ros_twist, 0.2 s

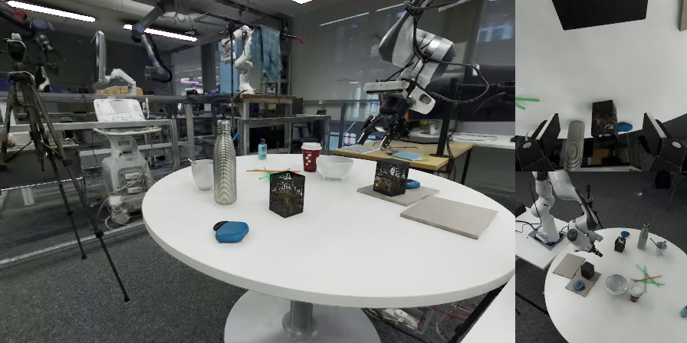R 540 -76 174, 13 53 -84, -97 24 0, 87. Camera 71 625 300, 82 -51 -26, -53 -85 1

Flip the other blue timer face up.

twist: {linear: {x: 0.011, y: 0.145, z: -0.001}, angular: {x: -0.27, y: 0.08, z: -0.14}}
gripper: {position: 0.088}
